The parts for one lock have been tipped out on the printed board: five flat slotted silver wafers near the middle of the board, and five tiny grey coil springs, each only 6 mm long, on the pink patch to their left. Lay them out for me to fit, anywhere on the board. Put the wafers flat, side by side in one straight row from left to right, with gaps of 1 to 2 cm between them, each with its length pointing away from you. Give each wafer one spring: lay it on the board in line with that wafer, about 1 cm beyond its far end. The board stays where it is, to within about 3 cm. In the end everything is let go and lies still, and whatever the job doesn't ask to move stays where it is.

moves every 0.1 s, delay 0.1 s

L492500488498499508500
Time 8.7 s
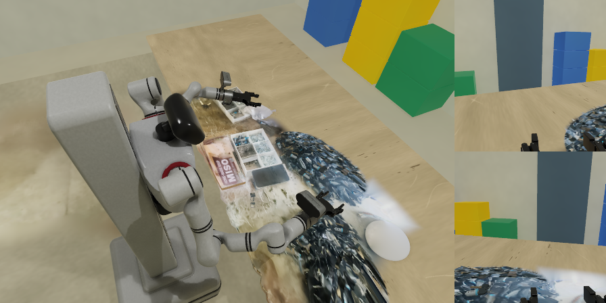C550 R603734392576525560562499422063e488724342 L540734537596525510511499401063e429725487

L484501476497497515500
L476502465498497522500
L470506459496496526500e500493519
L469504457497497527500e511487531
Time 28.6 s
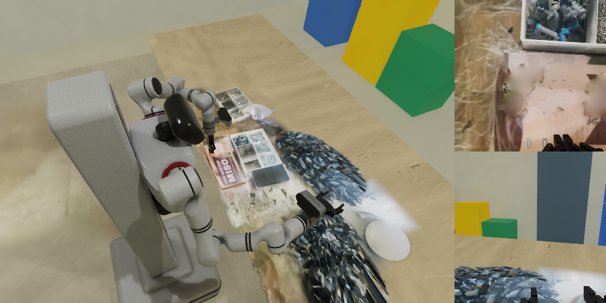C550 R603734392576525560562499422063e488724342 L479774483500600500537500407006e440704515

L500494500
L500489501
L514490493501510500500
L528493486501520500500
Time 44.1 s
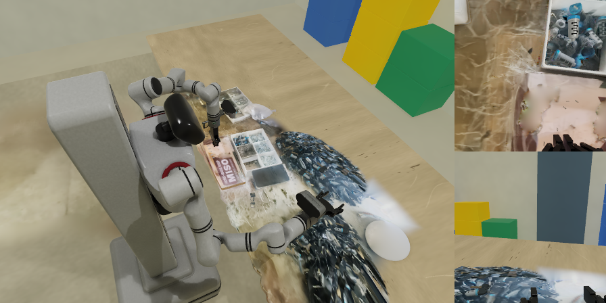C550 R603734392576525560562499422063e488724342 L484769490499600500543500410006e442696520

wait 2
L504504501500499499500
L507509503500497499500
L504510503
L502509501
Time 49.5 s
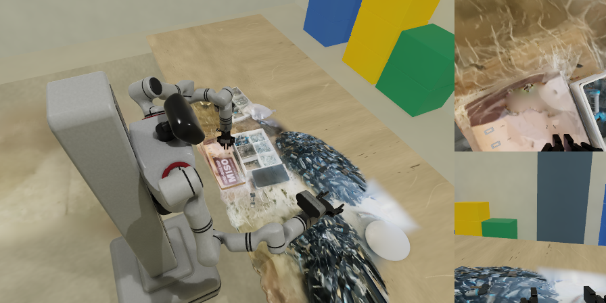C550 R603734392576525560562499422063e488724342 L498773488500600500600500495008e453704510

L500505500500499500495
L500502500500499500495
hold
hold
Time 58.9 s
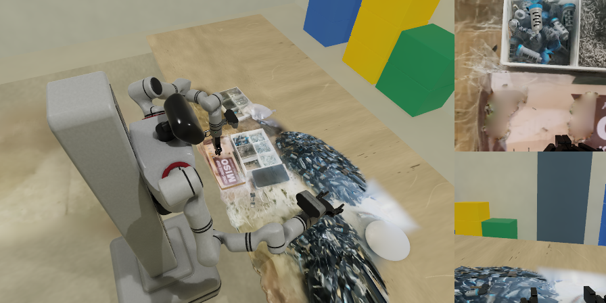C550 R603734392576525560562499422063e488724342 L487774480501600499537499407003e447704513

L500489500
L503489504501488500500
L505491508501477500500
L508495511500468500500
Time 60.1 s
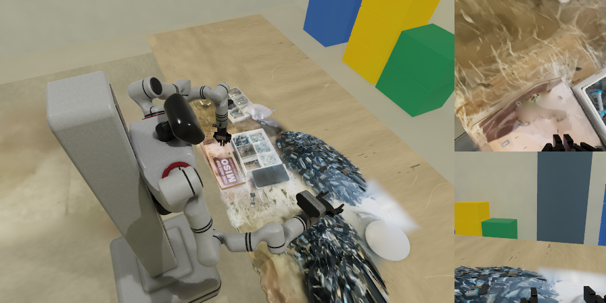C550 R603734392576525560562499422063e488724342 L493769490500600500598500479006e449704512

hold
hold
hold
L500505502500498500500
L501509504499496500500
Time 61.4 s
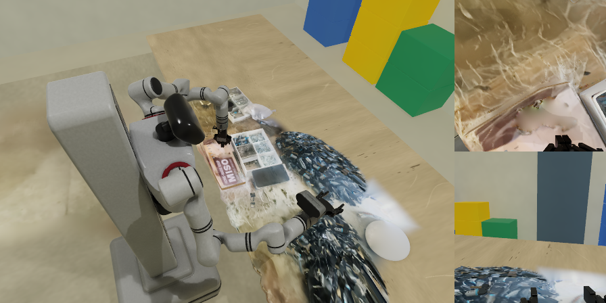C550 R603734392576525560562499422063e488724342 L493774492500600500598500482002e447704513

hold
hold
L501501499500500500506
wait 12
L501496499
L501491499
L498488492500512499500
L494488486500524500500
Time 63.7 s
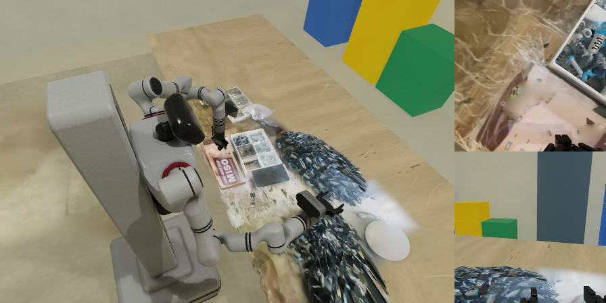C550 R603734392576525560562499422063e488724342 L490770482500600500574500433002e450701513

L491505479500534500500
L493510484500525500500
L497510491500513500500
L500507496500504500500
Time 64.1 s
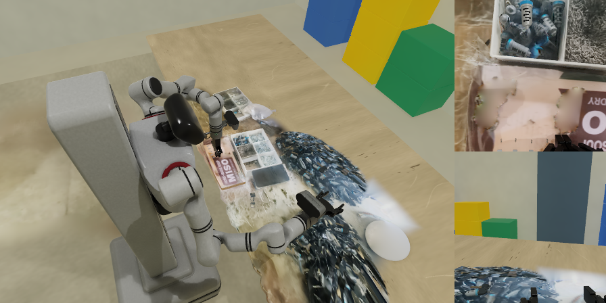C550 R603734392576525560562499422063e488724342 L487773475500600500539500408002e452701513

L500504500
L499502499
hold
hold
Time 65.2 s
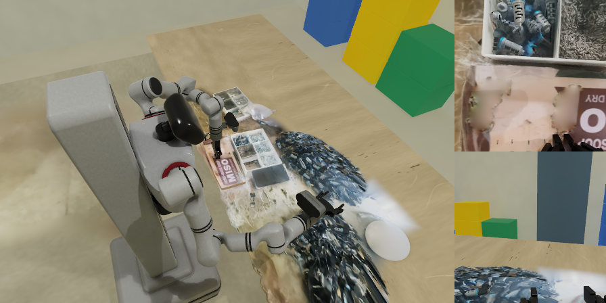C550 R603734392576525560562499422063e488724342 L486773474499600500537500407008e453701512

L485464503
L483465504
L485470504
L492483502e502482510
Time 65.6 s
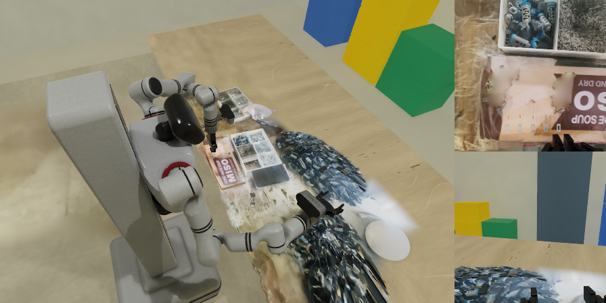C550 R603734392576525560562499422063e488724342 L481761474499600500537500407007e454697515

L499494502e501487508
L501499501
hold
hold
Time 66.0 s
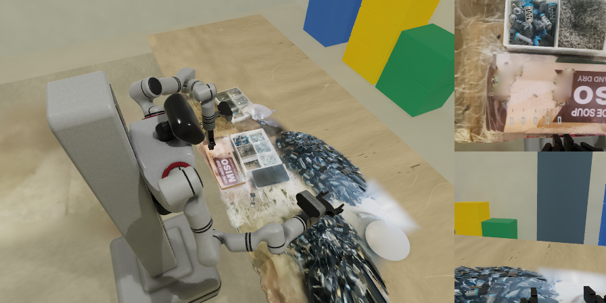C550 R603734392576525560562499422063e488724342 L479758475499600500537500407007e454693517

hold
hold
hold
hold
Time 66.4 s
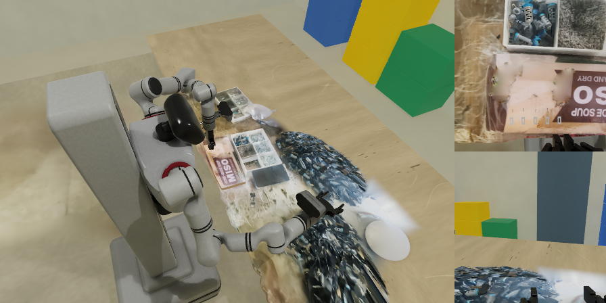C550 R603734392576525560562499422063e488724342 L479758475500600500537500407007e454693517

hold
hold
hold
hold
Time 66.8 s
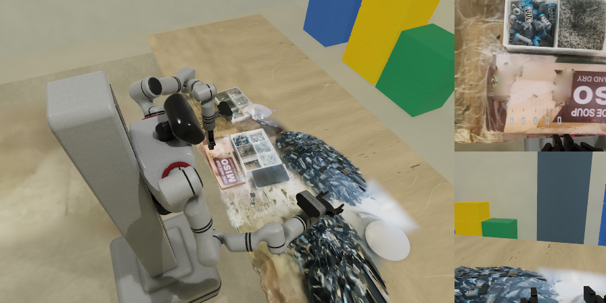C550 R603734392576525560562499422063e488724342 L480758475500600500537500407007e454693517

hold
hold
hold
hold
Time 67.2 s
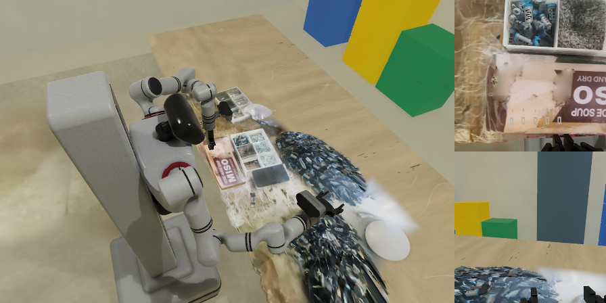C550 R603734392576525560562499422063e488724342 L480758475500600500537500407007e454693517

done
